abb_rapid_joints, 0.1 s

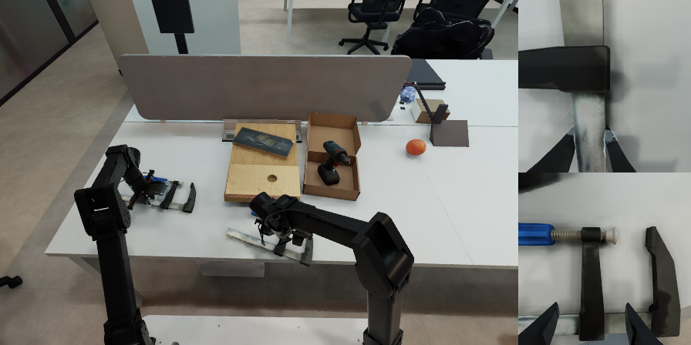R joints 44 109 78 -50 20 63, 313 -80 58, 32 -14 -94, -35 -94 2, 56. L joints 15 145 128 -75 6 116, 466 414 17, -1 -12 -99, -98 19 -1, 25. Camera -100 -12 826, 66 2 -75, 2 -100 -1
T_ROB_R: MoveAbsJ [43.5,109.1,78.0,-50.1,19.5,62.5], vmax, fine, tool0;
T_ROB_R: g_MoveTo 55.9;
T_ROB_L: MoveAbsJ [15.4,144.9,128.1,-75.4,6.3,116.4], vmax, fine, tool0;
T_ROB_L: g_MoveTo 25.4;

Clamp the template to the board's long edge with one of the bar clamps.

T_ROB_R: MoveAbsJ [43.6,109.1,78.0,-50.2,19.5,62.6], vmax, fine, tool0;
T_ROB_R: g_MoveTo 55.6;
T_ROB_L: MoveAbsJ [14.6,148.0,133.8,-81.2,7.7,125.0], vmax, fine, tool0;
T_ROB_L: g_MoveTo 0.0;
